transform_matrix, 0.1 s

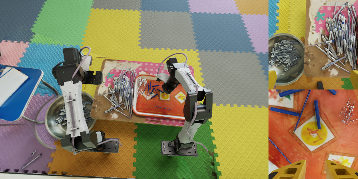R 341 -168 96, 2 3 -100, 77 -64 0, 23. L 274 274 317, 48 -1 -88, -1 -100 1, 94. Camera -132 35 984, 46 1 -89, 4 -100 1
right matrix: 0.637 0.771 0.025 0.341 0.770 -0.637 0.033 -0.168 0.041 -0.002 -0.999 0.096; gripper: 0.023
left matrix: 0.876 -0.011 0.481 0.274 -0.005 -1.000 -0.014 0.274 0.481 0.010 -0.876 0.317; gripper: 0.094

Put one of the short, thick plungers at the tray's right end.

right matrix: 0.551 0.834 0.004 0.353 0.834 -0.551 0.009 -0.156 0.009 -0.002 -1.000 0.075; gripper: 0.022
